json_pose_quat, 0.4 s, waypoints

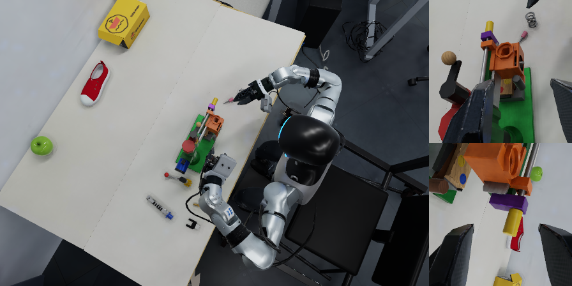R 266 -116 180, 56 71 -42, 32 29 90, 44. L 229 106 280, 28 -83 -49, -93 -10 -36, 39. Camera 156 274 1159, 11 -21 -97, -88 -47 0
{"right": {"position": [0.266, -0.116, 0.180], "rotation": [0.159, 0.305, 0.786, 0.513], "gripper": 0.044}, "left": {"position": [0.229, 0.106, 0.280], "rotation": [0.203, 0.578, -0.640, 0.464], "gripper": 0.039}}

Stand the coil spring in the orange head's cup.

{"right": {"position": [0.259, -0.138, 0.143], "rotation": [0.235, 0.153, 0.890, 0.360], "gripper": 0.045}, "left": {"gripper": 0.040}}
